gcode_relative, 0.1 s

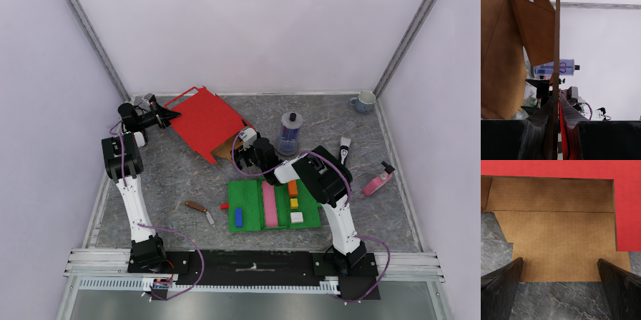R 427 36 21, 70 61 -37, 66 -75 0, 86. L 551 289 110, 49 -87 -1, 2 1 100, 3. Camera -153 -5 970, 50 4 -87, 2 -100 -4

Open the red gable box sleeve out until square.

T1 G91 G1 X0.1 Y-0.4 Z0.0
T2 G91 G1 X3.9 Y-3.8 Z2.5 A0.0 B0.0 C0.0 S0.0
